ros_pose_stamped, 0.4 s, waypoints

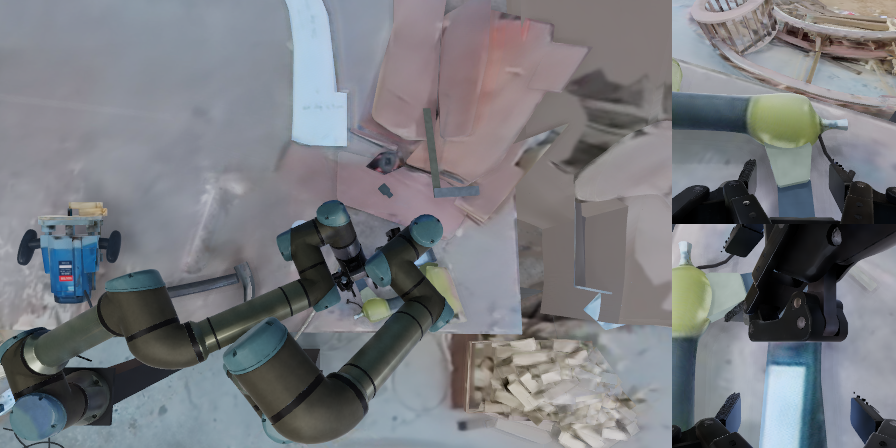R 402 -593 59, -15 12 -98, 94 31 -11, 87. L 319 -505 49, -60 -31 -73, -41 91 -5, 62. Camera 315 -424 1397, 14 0 -99, 1 -100 0
right_pose: {position: {x: 0.4021, y: -0.5925, z: 0.0587}, orientation: {x: -0.586, y: -0.805, z: -0.004, w: 0.097}}
right_gripper: {position: 0.0870}
left_pose: {position: {x: 0.3186, y: -0.5052, z: 0.0489}, orientation: {x: 0.185, y: -0.913, z: 0.098, w: 0.351}}
left_gripper: {position: 0.0618}

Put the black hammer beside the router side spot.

right_pose: {position: {x: 0.4028, y: -0.5933, z: 0.1035}, orientation: {x: -0.587, y: -0.804, z: -0.004, w: 0.098}}
right_gripper: {position: 0.0876}
left_pose: {position: {x: 0.3429, y: -0.4955, z: 0.0932}, orientation: {x: 0.186, y: -0.912, z: 0.097, w: 0.352}}
left_gripper: {position: 0.0623}
